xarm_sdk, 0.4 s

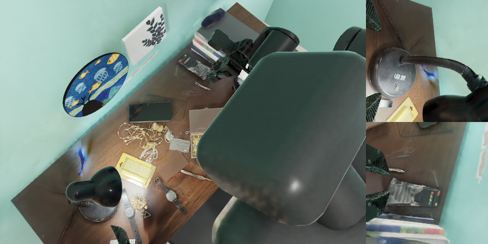R 334 -327 80, 45 11 -88, 22 -97 -1, 29. L 269 337 110, 80 -21 -57, -25 -97 0, 95. Camera 117 103 1018, 18 -22 -96, -77 -64 0
right.set_servo_cartesian([334.2, -327.0, 80.3, -179.4, -27.9, 12.6])
right.set_gripper_position(258)
left.set_servo_cartesian([269.4, 337.2, 110.4, -180.0, -55.4, -14.8])
left.set_gripper_position(850)

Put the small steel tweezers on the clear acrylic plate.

right.set_servo_cartesian([330.4, -305.4, 56.3, -179.3, -24.1, 10.6])
right.set_gripper_position(250)
